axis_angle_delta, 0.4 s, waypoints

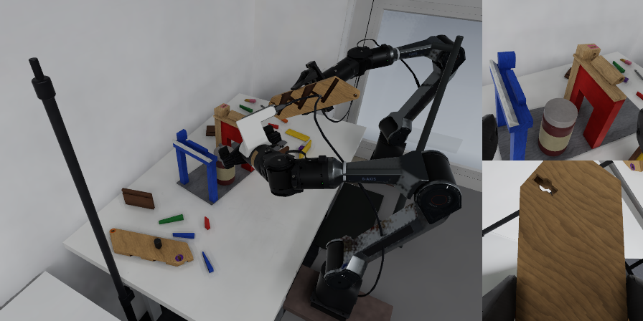R 231 0 329, 38 89 -23, -51 0 -86, 67. L 307 201 293, 75 -59 -28, -56 -80 21, 88. Camera -27 787 775, 38 -68 -63, -87 -49 0

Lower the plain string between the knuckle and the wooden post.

right position: -0.1 0.1 0.1; rotation: 0.27 0.10 0.96 1.0; gripper: 2.5
left position: -2.2 -3.4 1.7; rotation: -0.76 0.65 0.01 22.5
